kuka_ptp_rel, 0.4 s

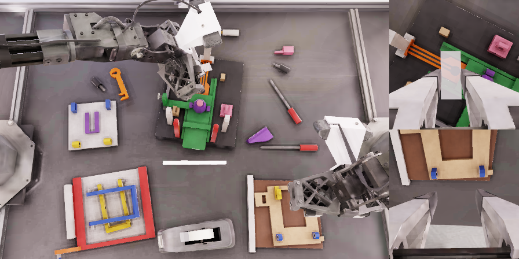R joints 21 -18 36 4 67 111, -114 -223 158, -10 6 -99, -2 -100 -6, 37. L joints 21 10 14 0 33 2, 176 -9 139, 18 -51 -84, -95 -33 -1, 17. Camera -161 14 798, 30 -2 -96, -1 -100 1

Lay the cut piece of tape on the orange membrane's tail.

R: PTP_REL {A1 4.58, A2 7.54, A3 -2.94, A4 -2.53, A5 -3.37, A6 4.44}
R: GRIP(36.2)
L: PTP_REL {A1 2.50, A2 4.58, A3 0.72, A4 -2.37, A5 -6.22, A6 3.52}
L: GRIP(2.5)
